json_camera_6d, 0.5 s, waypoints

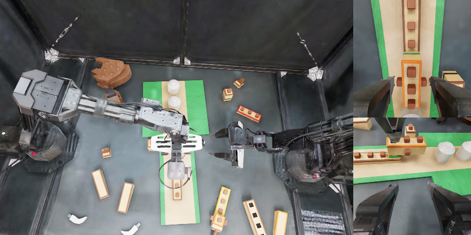R 123 99 833, -87 9 48, 10 -93 35, 48. L -2 115 799, -1 44 90, -100 2 -2, 47. Camera 867, 1 -44 -90
{"right": {"position": [0.123, 0.099, 0.833], "rotation": [-0.481, -0.350, -0.804, 0.095, -0.932, 0.349], "gripper": 0.048}, "left": {"position": [-0.002, 0.115, 0.799], "rotation": [0.024, 0.898, -0.440, -1.000, 0.018, -0.019], "gripper": 0.047}}

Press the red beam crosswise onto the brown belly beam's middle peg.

{"right": {"position": [0.174, 0.044, 0.822], "rotation": [-0.705, -0.296, -0.644, 0.152, -0.951, 0.271], "gripper": 0.048}, "left": {"position": [-0.001, 0.104, 0.778], "rotation": [0.020, 0.897, -0.442, -1.000, 0.022, -0.001], "gripper": 0.048}}
